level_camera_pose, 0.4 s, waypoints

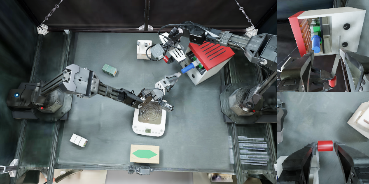R 130 871 442, -20 97 -11, -52 -1 86, 36. L 179 870 348, 85 1 52, -2 100 1, 52. Camera 990, 0 95 30, 100 0 0
R533718360480597489448499586036 L545717337585501552498600501052

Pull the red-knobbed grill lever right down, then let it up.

R531722359478597487448500586024 L545717337585501553497600502053
